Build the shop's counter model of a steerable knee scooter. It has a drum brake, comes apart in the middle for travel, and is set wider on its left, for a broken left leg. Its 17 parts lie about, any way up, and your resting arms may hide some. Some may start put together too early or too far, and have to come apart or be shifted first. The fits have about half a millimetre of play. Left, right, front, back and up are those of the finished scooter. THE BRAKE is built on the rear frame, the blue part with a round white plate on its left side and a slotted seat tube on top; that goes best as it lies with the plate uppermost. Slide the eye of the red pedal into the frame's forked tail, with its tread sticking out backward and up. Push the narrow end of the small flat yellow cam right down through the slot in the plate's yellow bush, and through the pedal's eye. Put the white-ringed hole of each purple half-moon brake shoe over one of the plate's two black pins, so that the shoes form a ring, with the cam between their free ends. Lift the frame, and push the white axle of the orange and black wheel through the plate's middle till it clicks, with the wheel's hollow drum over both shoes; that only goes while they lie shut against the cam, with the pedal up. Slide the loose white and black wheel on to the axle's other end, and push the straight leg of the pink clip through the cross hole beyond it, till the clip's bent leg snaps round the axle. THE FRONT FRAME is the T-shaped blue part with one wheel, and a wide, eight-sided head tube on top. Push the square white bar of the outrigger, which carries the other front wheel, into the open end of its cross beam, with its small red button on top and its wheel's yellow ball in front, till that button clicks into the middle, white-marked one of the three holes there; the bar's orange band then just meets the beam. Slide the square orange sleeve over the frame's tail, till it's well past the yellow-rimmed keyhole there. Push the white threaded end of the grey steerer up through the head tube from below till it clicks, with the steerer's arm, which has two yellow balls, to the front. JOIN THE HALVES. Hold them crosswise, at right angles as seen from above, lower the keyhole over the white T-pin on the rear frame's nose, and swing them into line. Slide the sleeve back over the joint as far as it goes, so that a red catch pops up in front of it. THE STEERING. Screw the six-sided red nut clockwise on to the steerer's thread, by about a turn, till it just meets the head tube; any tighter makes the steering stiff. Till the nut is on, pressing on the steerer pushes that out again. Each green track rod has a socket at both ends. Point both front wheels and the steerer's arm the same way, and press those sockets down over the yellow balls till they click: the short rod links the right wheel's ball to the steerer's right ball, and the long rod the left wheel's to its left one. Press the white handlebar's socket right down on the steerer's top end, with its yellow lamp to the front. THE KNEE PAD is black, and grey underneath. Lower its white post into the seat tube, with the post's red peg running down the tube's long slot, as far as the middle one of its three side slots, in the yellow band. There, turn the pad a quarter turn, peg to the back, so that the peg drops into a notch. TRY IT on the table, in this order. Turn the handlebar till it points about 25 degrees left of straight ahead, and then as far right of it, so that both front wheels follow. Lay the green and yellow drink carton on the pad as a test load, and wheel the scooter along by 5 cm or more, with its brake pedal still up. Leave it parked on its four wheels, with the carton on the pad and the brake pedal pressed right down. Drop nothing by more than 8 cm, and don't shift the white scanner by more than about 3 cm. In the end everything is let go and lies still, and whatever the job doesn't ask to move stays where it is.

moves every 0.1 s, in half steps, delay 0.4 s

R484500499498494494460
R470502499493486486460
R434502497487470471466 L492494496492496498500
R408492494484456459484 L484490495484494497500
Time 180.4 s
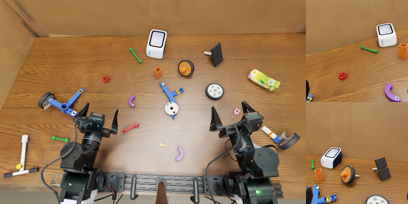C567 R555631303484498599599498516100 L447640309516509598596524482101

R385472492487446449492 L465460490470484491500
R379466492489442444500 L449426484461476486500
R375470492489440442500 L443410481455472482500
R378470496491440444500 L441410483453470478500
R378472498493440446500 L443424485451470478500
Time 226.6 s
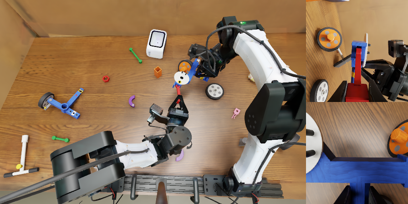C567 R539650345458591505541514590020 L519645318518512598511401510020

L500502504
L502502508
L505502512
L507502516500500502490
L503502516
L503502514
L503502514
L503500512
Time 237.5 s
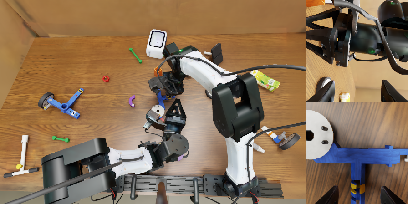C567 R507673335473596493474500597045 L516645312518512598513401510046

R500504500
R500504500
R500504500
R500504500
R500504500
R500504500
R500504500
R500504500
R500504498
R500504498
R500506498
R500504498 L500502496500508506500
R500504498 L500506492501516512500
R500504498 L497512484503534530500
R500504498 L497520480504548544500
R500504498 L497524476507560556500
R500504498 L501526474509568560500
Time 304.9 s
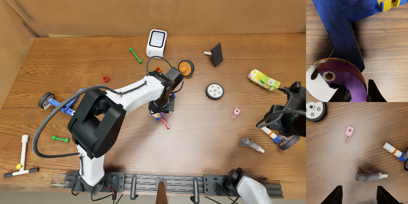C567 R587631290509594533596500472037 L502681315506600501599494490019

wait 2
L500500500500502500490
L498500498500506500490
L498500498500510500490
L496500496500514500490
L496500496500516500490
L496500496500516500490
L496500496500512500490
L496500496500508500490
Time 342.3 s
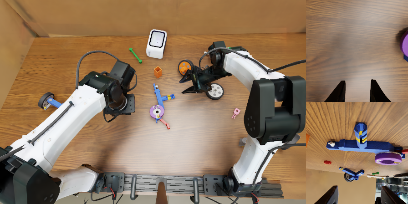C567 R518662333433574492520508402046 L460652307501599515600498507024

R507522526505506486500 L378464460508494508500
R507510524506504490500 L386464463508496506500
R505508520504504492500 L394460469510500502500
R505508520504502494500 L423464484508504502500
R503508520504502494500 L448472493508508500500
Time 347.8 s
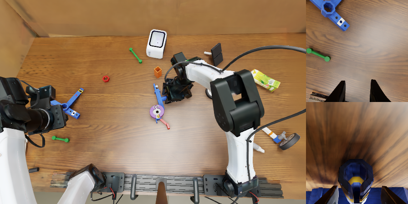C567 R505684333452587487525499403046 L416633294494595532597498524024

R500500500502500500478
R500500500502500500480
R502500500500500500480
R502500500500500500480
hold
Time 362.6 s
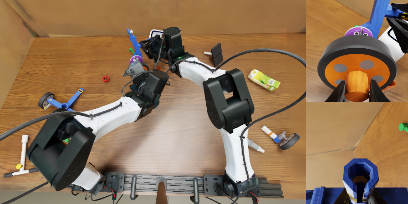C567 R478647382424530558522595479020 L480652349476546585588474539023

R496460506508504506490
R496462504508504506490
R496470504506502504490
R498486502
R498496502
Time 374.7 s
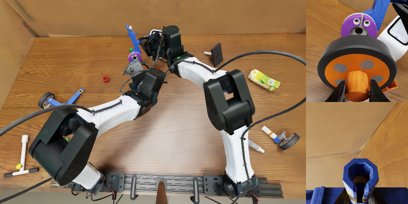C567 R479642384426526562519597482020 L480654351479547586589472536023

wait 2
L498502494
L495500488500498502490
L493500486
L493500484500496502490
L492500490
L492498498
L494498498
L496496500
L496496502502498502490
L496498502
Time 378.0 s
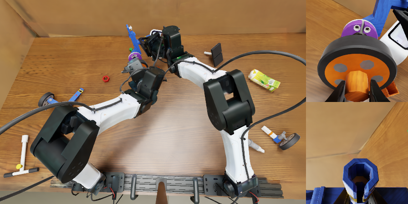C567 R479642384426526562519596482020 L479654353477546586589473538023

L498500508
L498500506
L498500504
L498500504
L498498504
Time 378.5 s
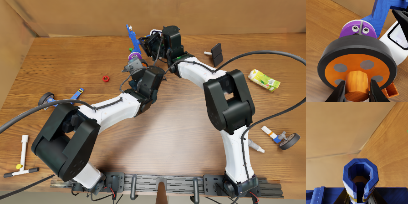C567 R479642384426526562519596482020 L479654354478546586589473537023

L498498504
hold
hold
hold
hold
L498500506
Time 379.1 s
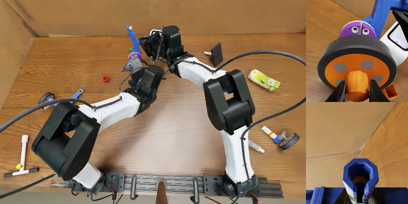C567 R479642384426526562519596482020 L479654355478546586589472537023

L496502510
L496502510
L496502510
L495504512
L495504514
L493504516
L491504518
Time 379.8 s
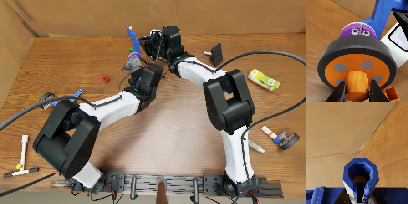C567 R479642384426526562519596482020 L478654356478546586589473537023

L491504516
R496500498 L491504516
L491504518
L491504516
L491504516
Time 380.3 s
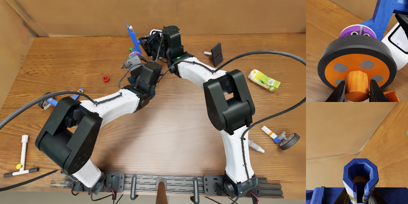C567 R479642384427526563520596482020 L478655359479546586589472537023

L493504516
L493504516
L493504516
L493504518
L495504516
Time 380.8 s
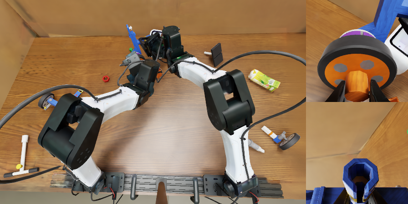C567 R479642384426526562520596482020 L476656362478546586589473537023

L495504516
L495504516
L495504516
L495504516
L495504518
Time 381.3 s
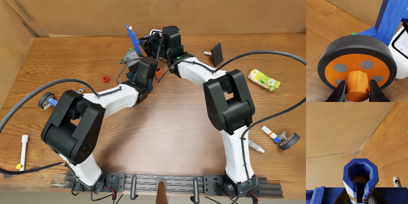C567 R479642384426526562520596482020 L475657365478546586589473537023

L495504514
L498502508
L498502506
L498502506
L496502506
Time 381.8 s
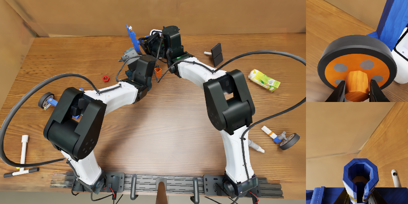C567 R479642384426527562520596482020 L474657368478546586589473537023

L496502506
L496502504
L496500502
L500500500
R498498498
hold
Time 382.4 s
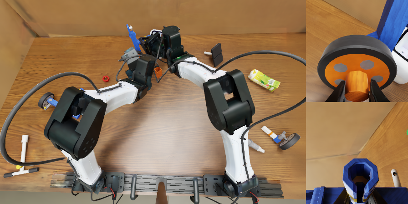C567 R479642384427527563520596482020 L475657368479546586589473537023

R498500496
R496500496
R498500496 L500502500500500500527
L500502498500500500527
L500500498500500500519
L506498496
L506498496
L506498496
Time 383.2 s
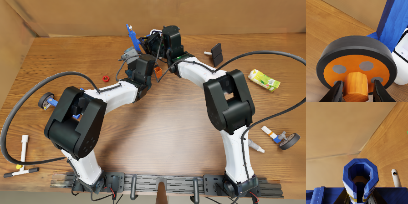C567 R479642384426526562519597482020 L474658369478546586589473537048

L499496484498500502500
L493496472498498504500
L494490464
L496484458
R502502504 L510470457
R502502504 L522460455504502496500
R504502504 L524464461504504494500
R504502504 L520470467504504494500
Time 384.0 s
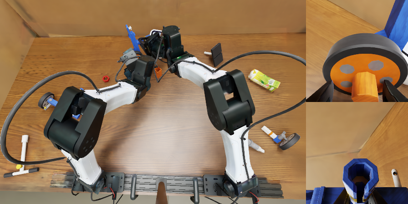C567 R479641384425526561519597482020 L472659366475547584589476540049

R502502504 L513480475502504496500
L507488478
L505490480
L505490482
L505490482
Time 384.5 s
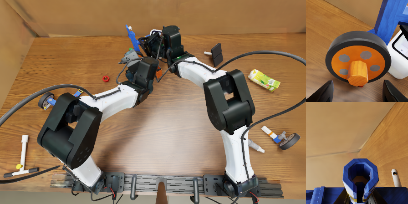C567 R479641384425526561519597482020 L475654362477546586589474538049

L505490482
L505490486
L504494492
L502500496
hold
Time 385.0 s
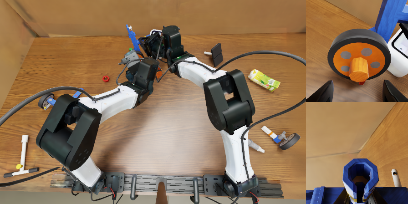C567 R479642384426526562519596482020 L476654361477546586589474538049

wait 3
L489498488496502500500
L479494477492502500500
R500484500 L454482450484506499500
R500468500 L435472433478510497500
R500424498 L418466422474512495500
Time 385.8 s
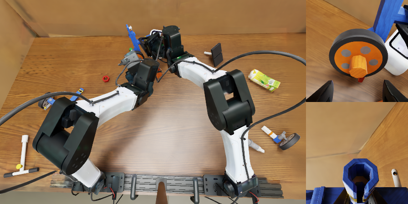C567 R479642384426526562519596482020 L475653359478547585589474537049

R500376500 L414464420472512495500
R505354476516502491490 L418472418468516496500
R510340449525504479490 L420476416468518496500
R516364409536506458490 L422478416468520496500
R520404379541508440490 L426478415468522496500
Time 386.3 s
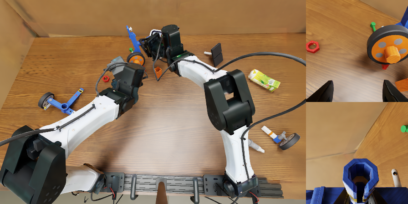C567 R479642384427534560523594475020 L461648342480561576590482539049

R529460360536510424490 L428476415466524496500
R538496366534514414490 L430470419468526496500
R550508373534518410490 L431456429474528495500
R558502377538520410490 L431446433478530495500
R559506389536520418490 L431448435478532495500
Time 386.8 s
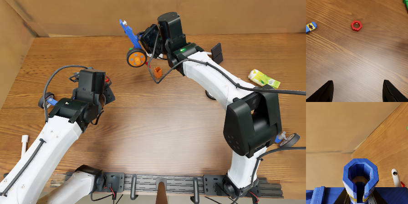C567 R481621365438542567545588487020 L440644319483581557592492539049

R561516403534520424490 L433450439478532497500
R557562441525520443490 L450458460486532499500
R553602469518516457490 L463468480492530498500
R544630490511514471490 L480480501498524498500
R536644494503510478490 L491486512502518498500
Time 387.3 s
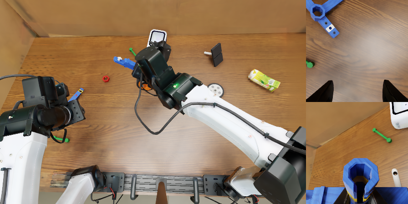C567 R484623337466553578582557498020 L421637297489593534593498536049

R526632493499506480490 L497488516504512498500
R521614489495502480490 L497488516504508498500
R520570491497502484490 L497488516504506498500
R516540493499502486490 L495488516
R516528493499502488490 L497490512
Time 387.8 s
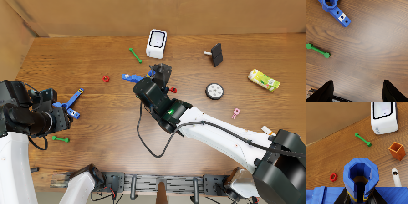C567 R488643334477549584588548497020 L417635292492595531597499526049

R516528493499502486490 L498494508
R516530491497502486490 L500496504
R516530491497502488490
R514526493498502490490
R510518496500500492490
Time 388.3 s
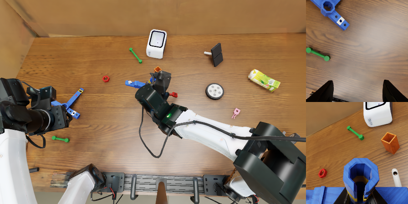C567 R488648334478549584589546496020 L417634294494594532597498523049

R504506498
hold
hold
hold
hold
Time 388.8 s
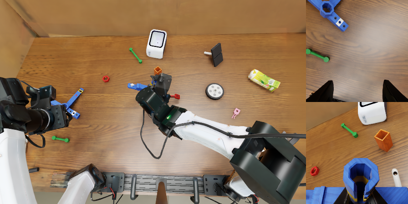C567 R490651333481551584591541496020 L417633294494594533597498523049

L508500508494492494500
L519500515489486488500
L544500532479468477500
L566498543468454467500
L577496554462440462500
L581498558460430458500
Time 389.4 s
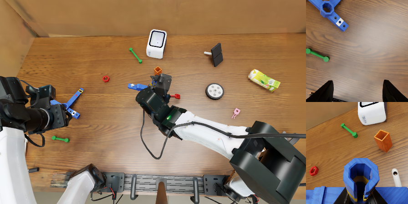C567 R490651333481551584591541496020 L418633295496595530597496525049

L589498562460424454500
L595498561460424452500
L601506561458424450500
L605514561456426450500
L607526559451428448500
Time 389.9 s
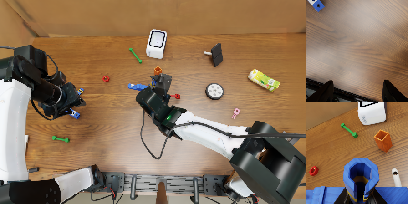C567 R490651333481551584591541496020 L432632306515599506583485554049

L609532557449428446500
L611534555449430444500
L613532559449430444500
L613534551449436448500
L610538537450442450500
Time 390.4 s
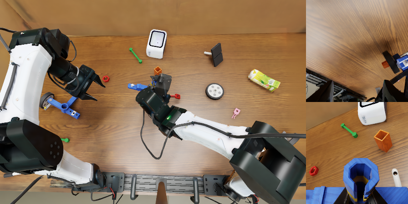C567 R490651333481551584591541496020 L450636320544589493545485588049

L593538510454458462500
L574536490459472472500
L547524484467484484500
L529518481475490489500
L519518481480496493500
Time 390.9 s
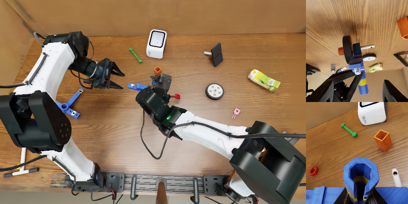C567 R490651333481551584591541496020 L469643334570571499507494600049

L517518481484498495500
L515516481486500497500
L515516481486500497500
L511514483490500498500
L508512490492500498500
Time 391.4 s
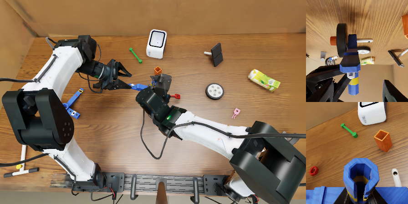C567 R490651333481551584591541496020 L473644334574567499500502600049

L504506496
L502502498
hold
hold
hold
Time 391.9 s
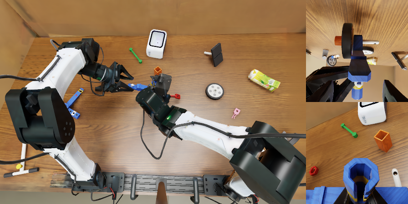C567 R490651333481551584591541496020 L475646332575566495500508600049

L508504500
L516510499502500502500
L530518501
L534518500504500502500
L532514498
L518506499
L512502499
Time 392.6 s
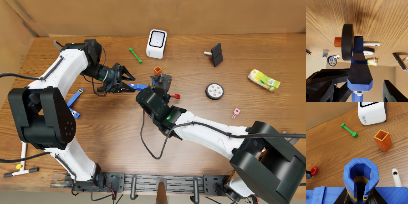C567 R490651333481551584591541496020 L477649332575566495501507600049

L510500504
L512500501
L512500501
L508500502
L508500504
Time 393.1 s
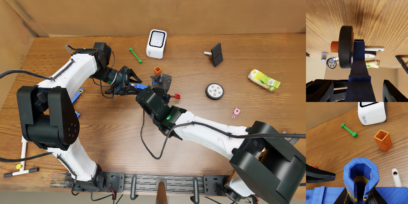C567 R490651333481551584591541496020 L483653332575566494501508600049

L508500504
L506498504
L500496502
L498494504
L496494504506500504500
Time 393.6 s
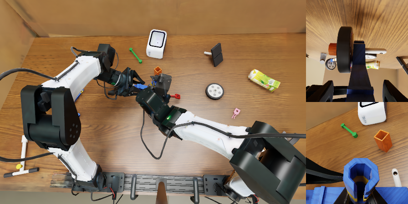C567 R490651333481551584591541496020 L486655331575566495501507600049

L496492506506500504500
L496492506506500504500
L496492506506500502500
L498492504506500502500
L498492504
L498492502
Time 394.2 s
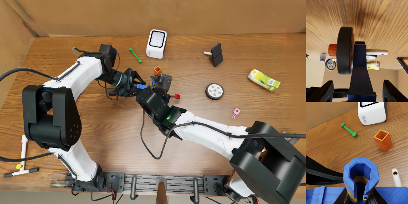C567 R490651333481551584591541496020 L486656331575566494500508600049

L500490502
L500492500
L500496500
hold
hold
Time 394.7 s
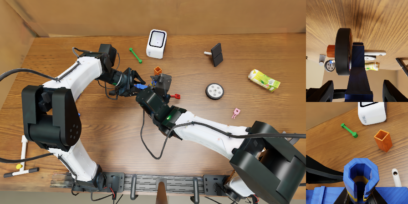C567 R490651333481551584591541496020 L486655332574567495500506600049

hold
L500500500500500500460
L500500500500500500460
L500500500500500500472
L500500498498500500480
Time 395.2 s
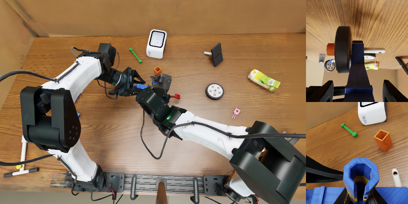C567 R490651333481551584591541496020 L486655332574567496500506600049

L502500498500500500480
L500500498500500500480
hold
hold
hold
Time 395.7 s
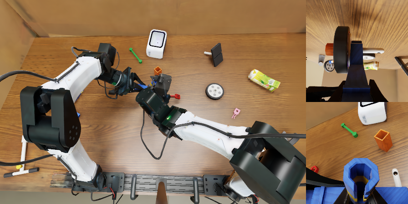C567 R490651333481551584591541496020 L486655332574567496500505600021

hold
R502500502500500500514
R502500502500500500510
R502500502500502500508
L504492504
L506490504
L504490504
R504490498500502502500 L504490504
R506478496500502504500 L504490504
R507472488 L504492504
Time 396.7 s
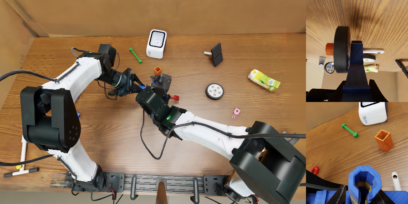C567 R490651333480551584591541496030 L485656331573568496500506600021

R507470480 L504492504
R507480474 L502494504
R506492468 L502494504
R504498468498500498500 L500496504
R505500472 L500498504
R505502478 L500498504
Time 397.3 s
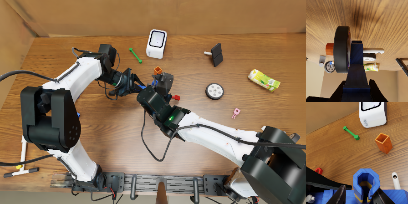C567 R492646331480550584590543495030 L486655331574567496500506600021

R507506478498500496500 L500498504
R507510476 L500498504
R507508476
R507508482
R507510488
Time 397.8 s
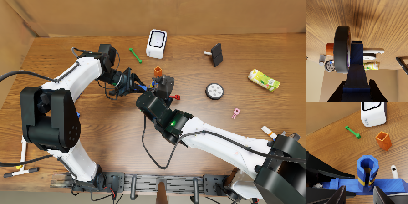C567 R491644326480550584590543496030 L486655331574567496500506600021

R508510492
R506512492
R506510494
R506510492
R504508494
